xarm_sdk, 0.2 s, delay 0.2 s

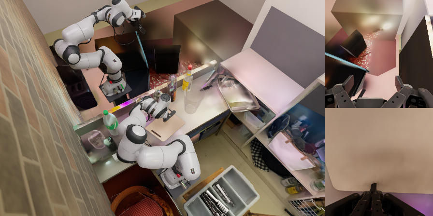R 130 -34 22, -1 15 -99, -99 -14 -1, 0. L 349 531 417, 50 3 -87, 1 -100 -2, 90. Camera -283 -635 1368, 30 42 -86, 81 -58 0
right.set_servo_cartesian([129.7, -34.1, 21.8, -179.3, 8.6, -81.6])
right.set_gripper_position(2)
left.set_servo_cartesian([348.8, 531.0, 416.6, -178.4, -30.0, -0.2])
left.set_gripper_position(850)

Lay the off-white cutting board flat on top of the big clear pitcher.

right.set_servo_cartesian([124.6, -23.7, 28.0, -179.8, 9.5, -81.5])
right.set_gripper_position(3)
